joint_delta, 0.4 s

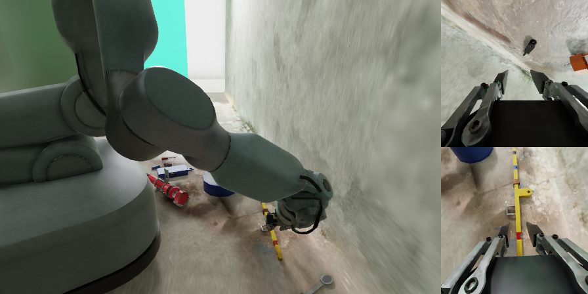R joints -67 48 15 67 -1 2 -51, 358 -332 48, 28 49 -82, 87 -50 0, 34. L joints 19 -24 79 -92 68 37 6, 459 350 164, 82 -11 -55, -15 90 -40, 49. Camera -104 -749 558, 49 79 -36, 85 -52 0

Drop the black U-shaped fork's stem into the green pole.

R500500500500500500500499 L522439460600595454555501
